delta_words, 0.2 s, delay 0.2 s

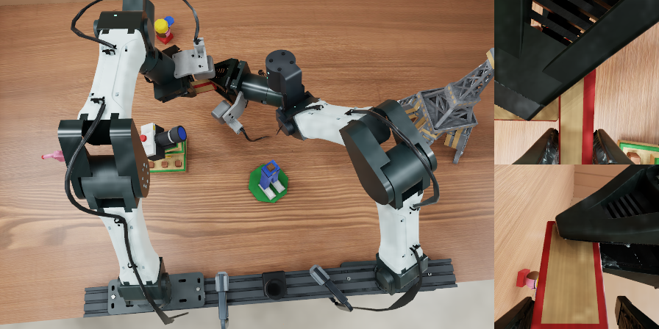R -91 747 442, -93 16 34, -18 -98 -5, 53. L -132 756 419, 44 90 7, 15 0 -99, 15. Camera 883, -1 95 31, 100 1 0

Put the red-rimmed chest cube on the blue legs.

R left 3 down 2 away 6 cw 1 close 1 L right 0 close 15
